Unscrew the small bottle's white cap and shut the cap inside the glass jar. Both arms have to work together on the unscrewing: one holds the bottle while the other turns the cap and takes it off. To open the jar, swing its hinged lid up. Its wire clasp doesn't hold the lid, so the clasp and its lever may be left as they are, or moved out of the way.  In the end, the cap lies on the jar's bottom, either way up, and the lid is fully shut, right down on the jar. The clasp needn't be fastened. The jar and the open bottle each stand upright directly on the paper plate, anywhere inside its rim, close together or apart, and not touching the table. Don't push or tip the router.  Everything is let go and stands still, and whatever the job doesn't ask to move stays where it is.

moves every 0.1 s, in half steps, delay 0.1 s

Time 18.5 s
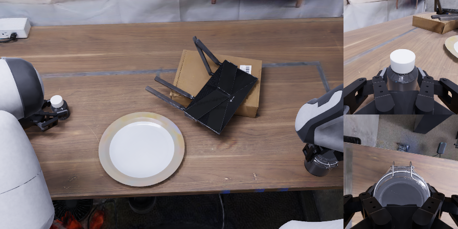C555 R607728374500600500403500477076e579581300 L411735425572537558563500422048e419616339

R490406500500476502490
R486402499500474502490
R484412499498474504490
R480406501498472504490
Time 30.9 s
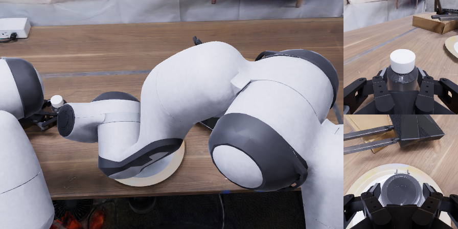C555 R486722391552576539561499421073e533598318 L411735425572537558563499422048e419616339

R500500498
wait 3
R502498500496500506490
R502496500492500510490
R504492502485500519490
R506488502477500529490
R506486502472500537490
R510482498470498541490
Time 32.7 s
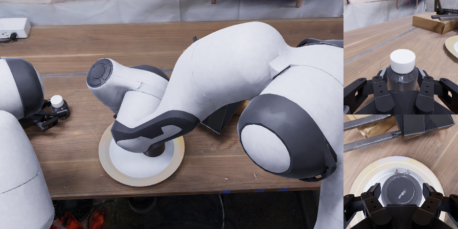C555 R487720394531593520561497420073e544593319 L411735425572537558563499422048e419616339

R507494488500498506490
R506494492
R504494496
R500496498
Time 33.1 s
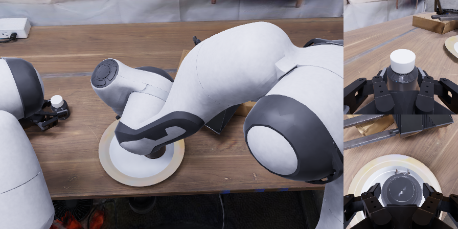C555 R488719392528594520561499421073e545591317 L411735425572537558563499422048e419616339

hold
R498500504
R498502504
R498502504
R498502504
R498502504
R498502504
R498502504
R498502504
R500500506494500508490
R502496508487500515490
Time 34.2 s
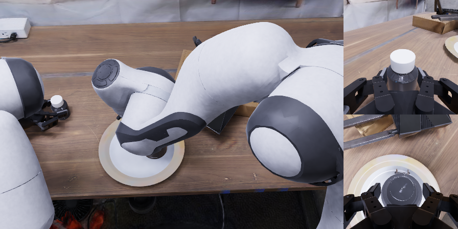C555 R488719392527594520561499421073e546591317 L411735425572537558563499422048e419616339

R506492510479500527490
R512488511472500535490
R516484509470500539490
R520484503470498541490
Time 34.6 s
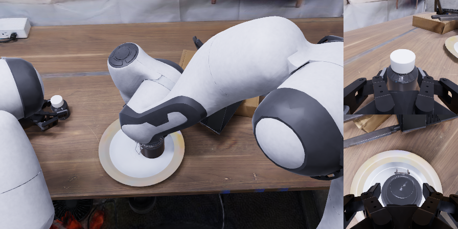C555 R488718395511599507561498421073e550590319 L411735425572537558563499422048e419616339

R520486499468498543490
R518488495468498543490
R516490497468498543490
R514492497468498543490
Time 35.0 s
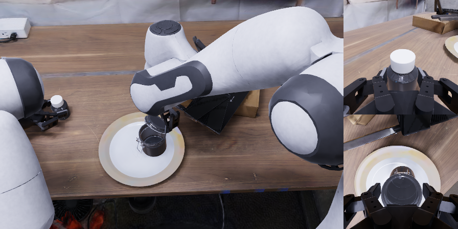C555 R491716397488599490561500420073e556590321 L411735425572537558563499422048e419616339

R512496495466496543490
R508498494464496542490
R504502500464496542490
R500504504462496544490
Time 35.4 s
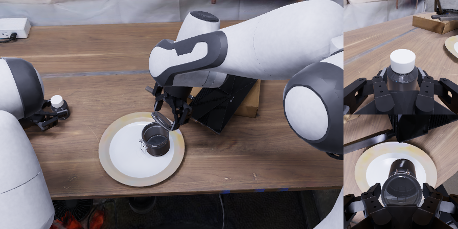C555 R495715397470593478561500420072e561591323 L411735425572537558563499422048e419616339

R496506506464496542490
R494508508466496541490
R490508506472496535490
R486506503475496529490
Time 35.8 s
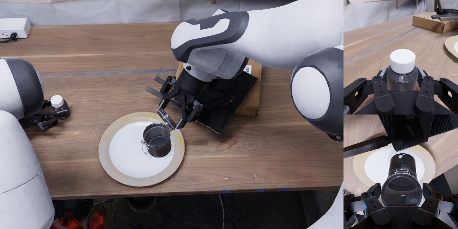C555 R498715398452579463561500421072e567595331 L411735425572537558563499422048e419616339

R484504501481496521490
R482500499485496515490
R482498495489496512490
R482498493492496508490
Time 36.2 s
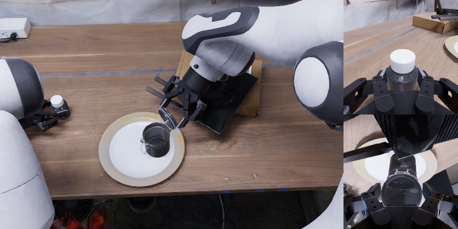C555 R498716399446574459561500421072e569598335 L411735425572537558563499422048e419616339

R484498491492496506490
R486498491492498504490
R490500494494498504514 L506480496
R494502498496500502512 L510460494500502500490
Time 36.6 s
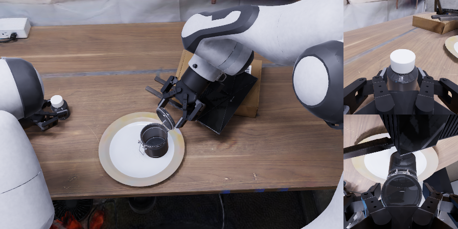C555 R496715399445571456562500422072e569599337 L411735425572537558563499422048e420615339

R504496502498500500512 L531442483500506500490
R510488508500500500507 L551428472500510500490
R514484509 L560432465498510500490
R518472511502500496500 L578448453498512500490
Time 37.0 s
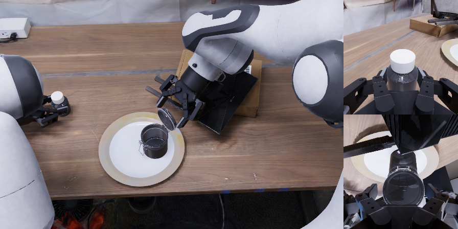C555 R496715399444570455562500422085e570600337 L414729424574537556560500420048e421612337

R520462511504500492500 L589468446498512500490
R522452509507500488500 L597484438498514500490
R522458503507500486500 L576492447500510500490
R520456497511500480500 L576494447502512502490
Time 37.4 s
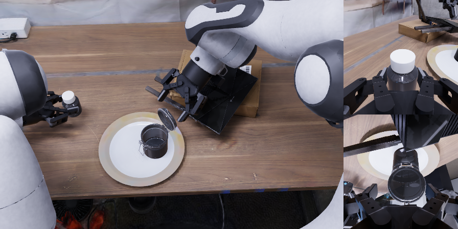C555 R497710402444570457562501422085e570599336 L427724419579537549554497416048e425605333

R520456493515500473500 L579494445504514502490
R521454489517500469500 L587494442504516504490
R517464485515500471500 L572492451504514504490
R511466482517500469500 L576492449506514504490
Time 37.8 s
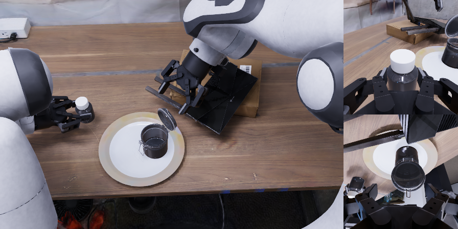C555 R497703403449576460563501422085e569595331 L437725413582537543548497412048e428603331

R509470480522502465500 L578492447506516502490
R507470482526502461500 L587494442506516502490
R509476484524502467500 L570496449504514502490
R493480484524502467494 L572496447504514504490
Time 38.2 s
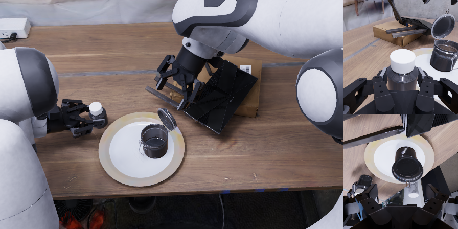C555 R496699403457583464564500423085e566592327 L447724409585537537542497409048e431601330

R481484485526504467494 L577496445506514504490
R467488486528504465495 L585496442506516502490
R473492487523504469500 L570496449506514502490
R456494488523504471491 L546496462506508502490
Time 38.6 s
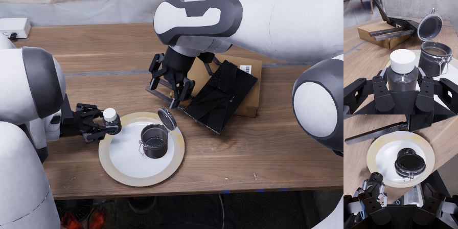C555 R490696401469591472564498423078e562589322 L459725402588537530534497406048e434599329

R446498492525504469491 L521494475506504502490
R432498495528504467491 L507494482
R442496497525502475500 L503494484
R432496501525502477491 L503494486
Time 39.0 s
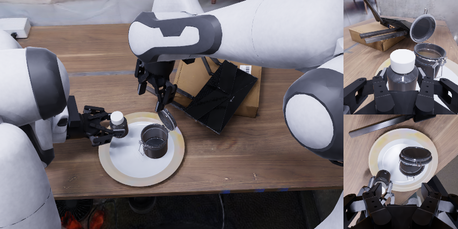C555 R482696399480596479564497423069e558589320 L462725401588537529532497405048e435598328

R428500507525502477491 L503494484
R423502511525504475493 L501494486
R429504511523504479500 L500496492
R439516513519504483500 L498496496
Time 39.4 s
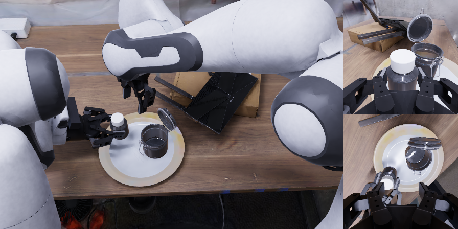C555 R470696397491599489564497423060e553591321 L462724399588537529531499405048e435597327

R455524516517502487500
R467528519515502489500
R473526519512502491500 L500502504
R475520517512504493500 L502502504
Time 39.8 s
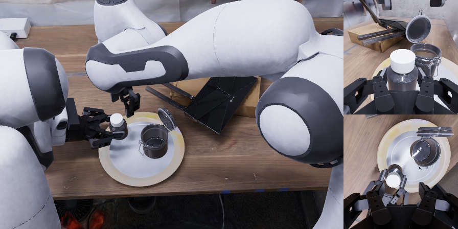C555 R465700396496600492564496423060e549593324 L462724398588537529532500405048e435597327

R475516515512504493500 L502502504
R477512515512502495500 L502502504
R479510513512502495500 L502504504
R479508513512502495500 L500504504
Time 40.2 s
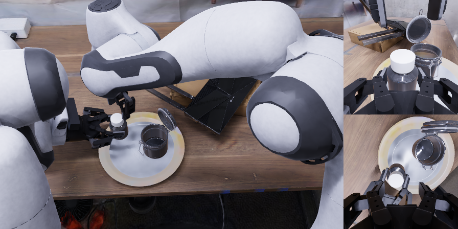C555 R462703397498600493563496423060e547596326 L462724399588537530532500405048e436597327

R481508513514502495500 L500504502
R485504513512502495500 L498504502
R487502513512502497500 L500504502
R491498514512502497500 L500504502
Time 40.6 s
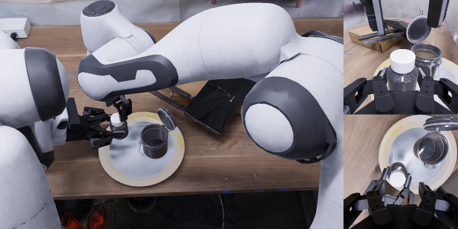C555 R461704396500600494563496423060e546597326 L462724399588537530532500405048e436597327

R493496514512502497500 L500504502
R495496514510502498500 L500504502
R493496514510500498500
R494496510510500498500
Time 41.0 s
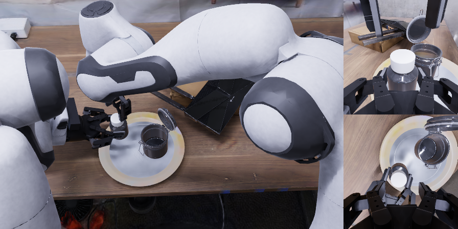C555 R460704397500600495563496422060e545597326 L462724399588537530532500405048e436597327

R496496506506500498500
hold
hold
R504498502
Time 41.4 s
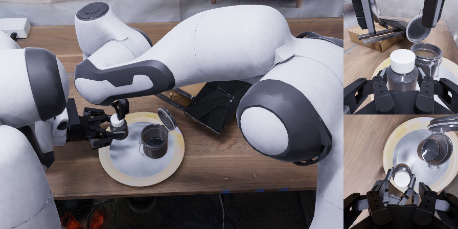C555 R459704398501600499563498422060e544597326 L462724399588537530532499405048e436597327

R504498500
R504498498
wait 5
R502518498
R502536498
R502552498
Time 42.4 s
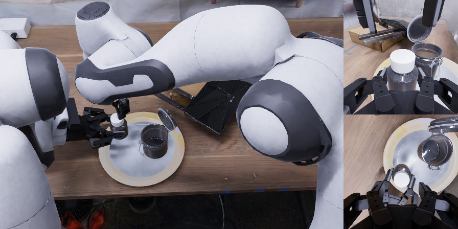C555 R460704398501600499563498422060e544597326 L462724399588537530532500405048e436597327

R502564500
R500562500
R498554502
R496538502
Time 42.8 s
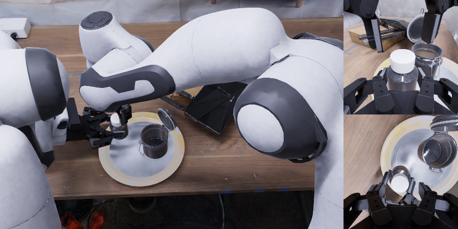C555 R461711398501600498563498423060e544598328 L462724399588537530532500405048e436597327

R496524502
R496514502
R496510502
R496510502502502500460
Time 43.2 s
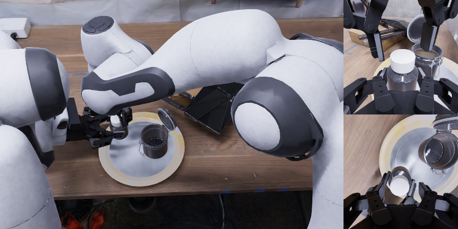C555 R460713398501600498563498423060e543599329 L462724399588537530532500405048e436597327

R496510502502502500460
R496510502502502500460
R498510500500500500460
R498508500500500500460
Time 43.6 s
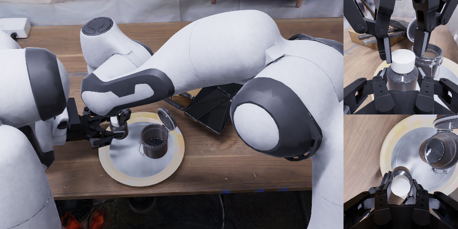C555 R460713398500600500563499422034e543599329 L462725399588537530532499405048e436597327

R500506498498500500466
R500506498498500500466 L500496500
R500504500498500500466 L500494500
R500504500 L500494502
R500504500 L500494502
R500504500 L500494502
R500504500 L500494502
R500504500 L500494502
R500504500 L500494502
R500504500498454500490 L500494502
R500504500498406500490 L500494500
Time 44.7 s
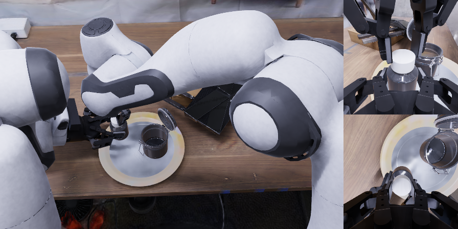C555 R460714398501600499565499424034e543600329 L462725399588537530532499405048e436597327

R500504498500368500490 L500494500
R502504498498348500490 L500494500
R502502498498342500490 L502494500
R504502498498338498490 L502494500
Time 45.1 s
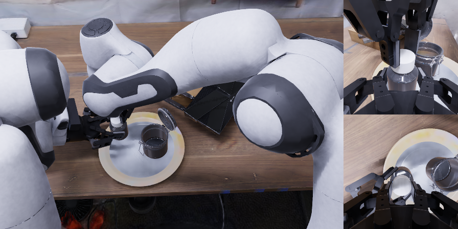C555 R460714398501600500599499483034e545600331 L462725399588538530532499405048e436597327

R504504498498336498490 L502498500
R502504498498336498490 L500504500
R502504498498336498490 L500510500
R502504498498336500490 L500514500
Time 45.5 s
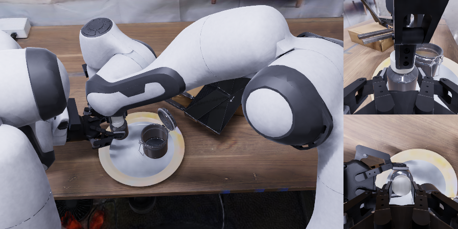C555 R460713398501600502586498551034e547601333 L462725399588538530532499405048e436597328

R504508498498334500490 L500518500
R504510500496334498490 L500520502
R504506500498366498490 L500518502
R504498502498398500490 L500516502
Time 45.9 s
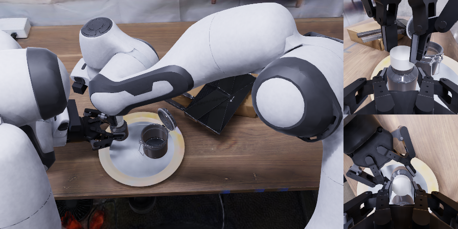C555 R460714398500600502514498599034e551603337 L462726399588538529532500405048e435598328

R504486502498420500490 L500512502
R504478502498430500490 L500512502
R504466500500438498490 L500512500
R502460500500446500490 L498514500
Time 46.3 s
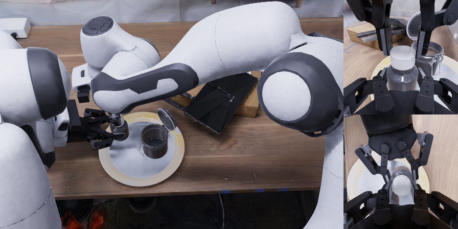C555 R460713398500600501482499598034e553604339 L462726399588537529532500405048e435598329

R500458500500454500490 L496516500
R500456500500468500490 L496518500
R502456500500480498490 L498514500
R502456500502486498490 L498512500
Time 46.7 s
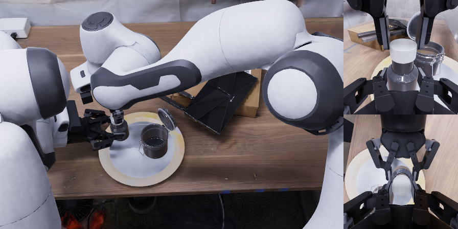C555 R460711398499600500464499593034e554604339 L462727399588536530532500405048e435599329

R504456500502490498490 L498506498
R504456500502492498490 L498504498
R506460500502494498490
R508464500502494498490
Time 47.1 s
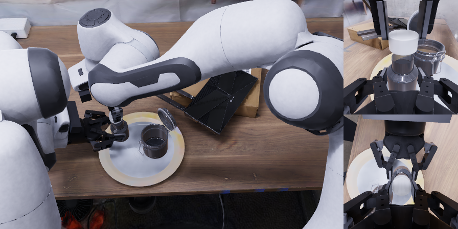C555 R459708398499600500462500593034e554604339 L462728399588536530532499405048e435600330

R510468500502494498490
R510470500502494498490
R510470498502494498490
R508470498502494498490
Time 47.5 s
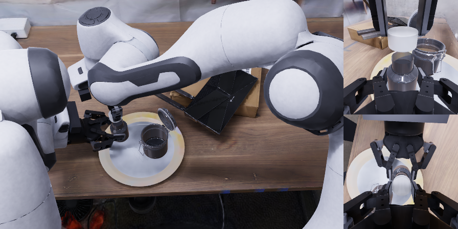C555 R459708398499600500462500592034e555604339 L462728399588537530532499405048e435600330

R508472498
R508478500
R506488498 L502496498
R504496498
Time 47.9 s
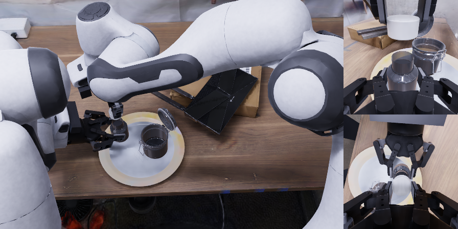C555 R460704399500600501460499592034e555603338 L462728399588537530532500405048e435600330

R502504496
R502506496
R502506496
R500506496
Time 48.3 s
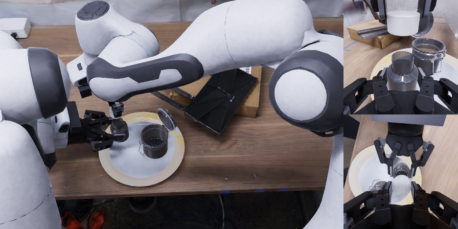C555 R460704398500600501459499591034e555602337 L462728399588537530532500405048e435600330

hold
hold
hold
L500500496
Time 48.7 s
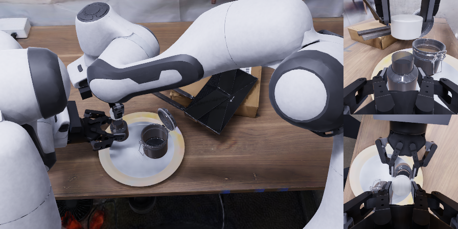C555 R461704398501600501459499591034e556602337 L462728399588537530532500405048e435599330

L500502496
L500502496
R525490489504492494490 L509502474
R549482476507484486490 L516502453
R555478474509484486490 L516500451
R572482465511480480490 L516504451
